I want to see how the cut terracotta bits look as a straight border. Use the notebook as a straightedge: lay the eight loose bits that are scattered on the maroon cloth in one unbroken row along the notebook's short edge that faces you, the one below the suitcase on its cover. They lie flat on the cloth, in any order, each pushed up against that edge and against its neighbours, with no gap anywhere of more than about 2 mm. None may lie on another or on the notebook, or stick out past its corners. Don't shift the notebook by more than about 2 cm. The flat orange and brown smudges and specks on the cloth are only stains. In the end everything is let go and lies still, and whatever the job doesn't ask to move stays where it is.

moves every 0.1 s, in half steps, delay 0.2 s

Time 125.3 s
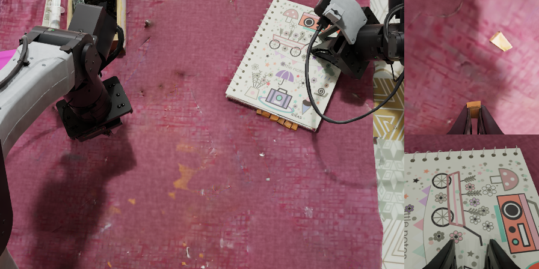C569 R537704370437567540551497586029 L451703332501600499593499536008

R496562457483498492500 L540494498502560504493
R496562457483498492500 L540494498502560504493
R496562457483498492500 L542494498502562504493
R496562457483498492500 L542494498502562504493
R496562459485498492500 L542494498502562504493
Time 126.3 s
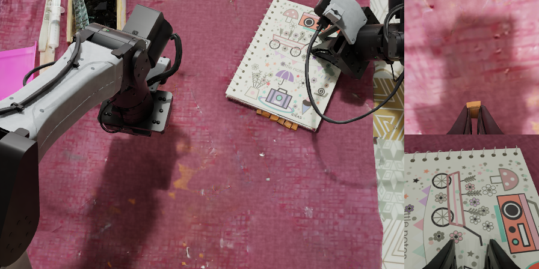C569 R537704370437567540551497586029 L466704331500600499596500472008

R496562457483498492500 L542494498502562502493
R496562457483498492500 L542494498502562502493
R496562457483498492500 L543494496502562502493
R496562457483498492500 L545494496502562502493
R496562457483498492500 L545494496502562502493
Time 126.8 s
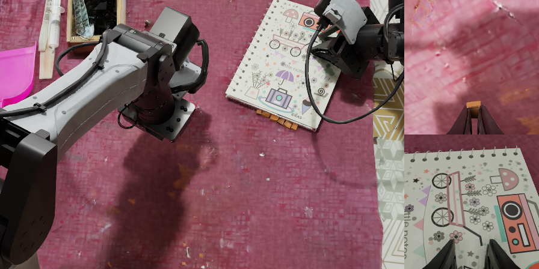C569 R537704370437567540551497586029 L474704331500600500579500438008

R496562457483498492500 L545494496504562502493
R496562457483498492500 L543494494504562502493
R496562457483498492500 L543492494502562504493
R496562457483498492500 L545492496502562504493
R496562457483498492500 L547494497502562502493
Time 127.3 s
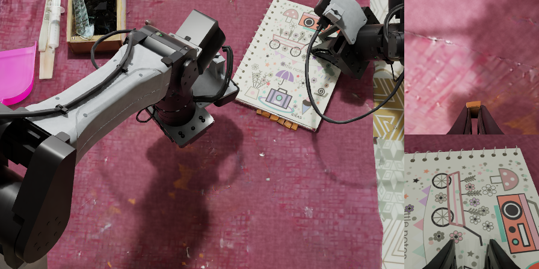C569 R537704370437567540551497586029 L481704330500600501556501417008

R496562457483498492500 L545494494502562502493
R496562457483498492500 L543496492502562502493
R496562457485498492500 L545496494502562500493
R496562459485498492500 L545496492502562500493
R496562457483498492500 L547494493502564502493
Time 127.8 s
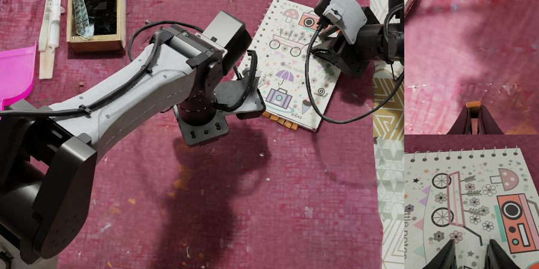C569 R537704370437567540551497586029 L489704330501600502525502403008

R496562457483498492500 L547494491502564502493
R496562457483498492500 L549494491502564500493
R496562457483498492500 L545496490502562500493
R496562457483498492500 L545496490500562500493
R496562457483498492500 L547496491500562500493
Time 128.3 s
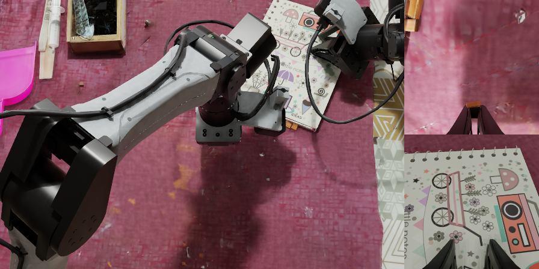C569 R537704370437567540551497586029 L497704330502600503487503401008

R496562457483498492500 L547496491500562500493
R496562457483498492500 L536502500500546502493
R496562457483498492500 L523508506498530502493
R496562457483498492500 L515512512496516504493
R496562457483498492500 L511512509496512504493
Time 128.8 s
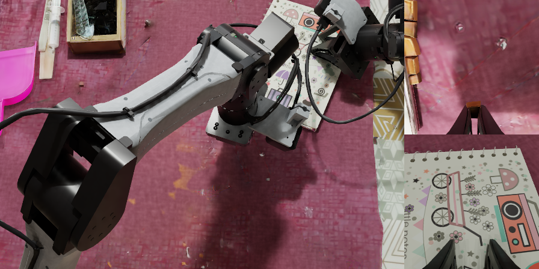C569 R537704370437567540551497586029 L503705332502600502462503408008

R496562457483498492500 L509508511498508502493
R496562457483498492500 L505506511
R496562457483498492500 L503504510498504502493
R496562459483498492500 L503504510
R498562458483498492500 L505506509
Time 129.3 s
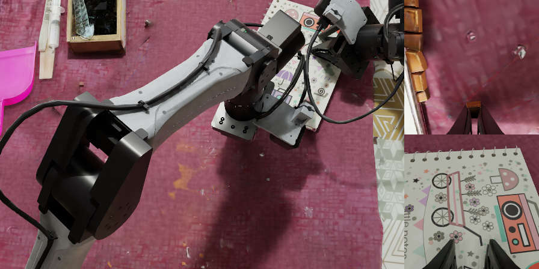C569 R537704370437567540551497586029 L504708334500600501460501409008

R496562459485498492500 L504504504
R496562459485498492500
R496562457483498492500
R496562457483498492500
R496562457483498492500
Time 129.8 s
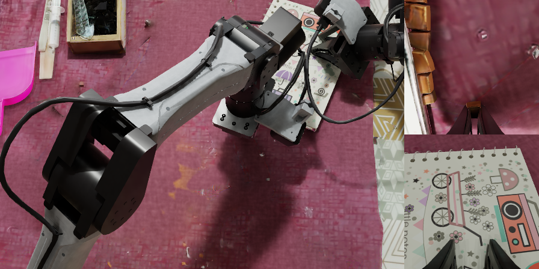C569 R537704370437567540551497586029 L504709335500600501460501409008

R496562457483498492500
R496562457483498492500
R496562457483498492500
R496562457483498492500 L500500500498500500522
R496562457483498492500 L500500500498500500522
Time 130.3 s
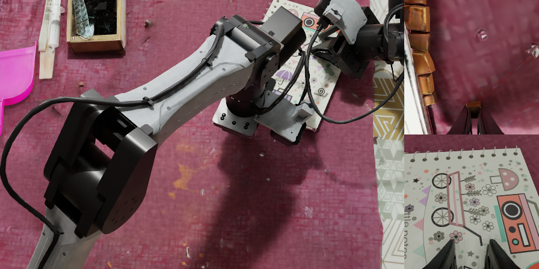C569 R537704370437567540551497586029 L504709335500600501458501409008

R496562457483498492500 L500500500498500500515
R496562457483498492500
R496562457483498492500
R496562457483498492500
R496562457483498492500 L504460500502498496500
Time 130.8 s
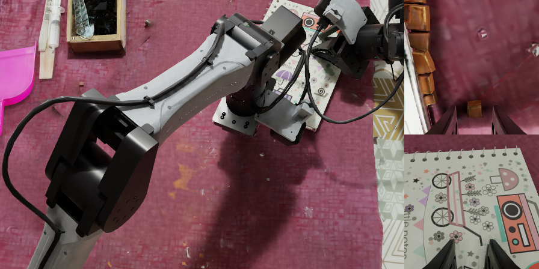C569 R537704370437567540551497586029 L504709335500600500458500409029

R496562457483498492500 L506420503507498493500
R496562459483498492500 L504432484511496489500
R496562459485498492500 L500452462513494487500
R496562459485498492500 L490472435509490489500
R496562457483498492500 L488486422505490492500
R496562457483498492500 L494490437503492494500
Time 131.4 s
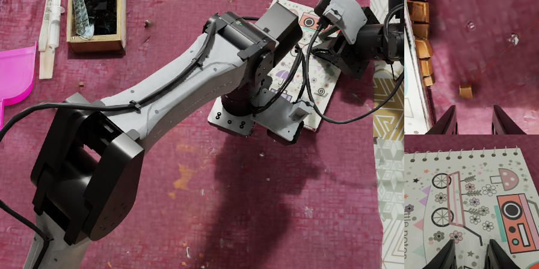C569 R537704370437567540551497586029 L502703332502600503460503409029

R496562457483498492500 L497500470498492498500
R496562457483498492500 L500508500498492502500
R496562457483498492500 L499514510496492504500
R496562457483498492500 L501518512496492504500
R498562458483498492500 L499516512496494502500
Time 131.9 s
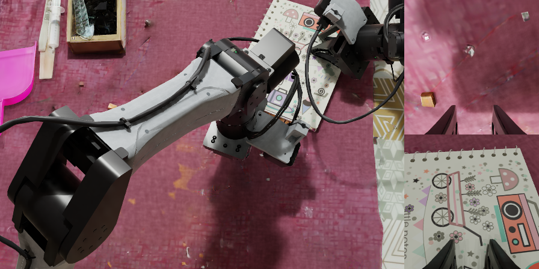C569 R537704370437567540551497586029 L502706326501600502461502408029

R496562457483498492500 L503508510498494500500
R496562457483498492500 L507500513
R496562457483498492500 L509498513
R496562457483498492500 L509498513
R496562459485498492500 L509498515
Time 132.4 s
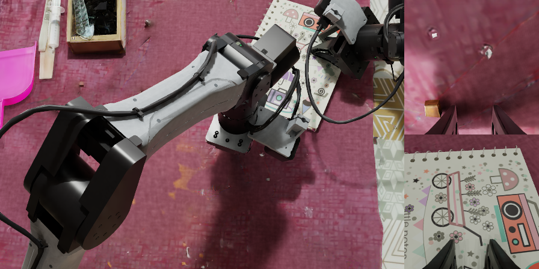C569 R537704370437567540551497586029 L502709329499600500463500407029

R496562459485498492500 L509498515
R498562458483498492500 L509498513
R496562457483498492500 L505498507
R496562457483498492500 L504498502
R496562457483498492500
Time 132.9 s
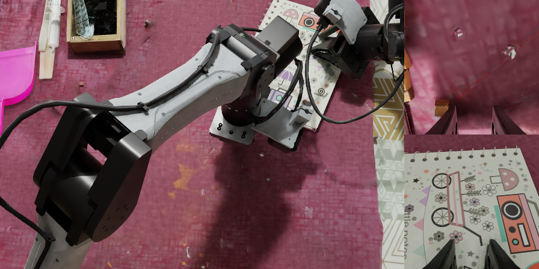C569 R537704370437567540551497586029 L503709332499600500464500407029

R496562457483498492500 L504498500
R496562457483498492500
R496562457483498492500
R496562457483498492500
R496562457483498492500
R496562457483498492500
R496562457483498492500
R496562457483498492500
R496562457483498492500 L504500504
R496562457483498492500 L503504508
R496562457485498492500 L503504508
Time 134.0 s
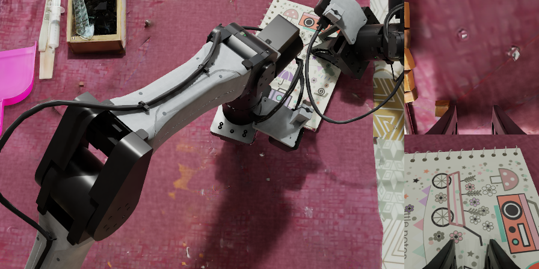C569 R537704370437567540551497586029 L503708332500600500464500407029

R496562459485498492500 L501504508
R496562457483498492500 L503502512
R496562457483498492500 L507502513
R496562457483498492500 L509502513
R496562457483498492500 L507502509
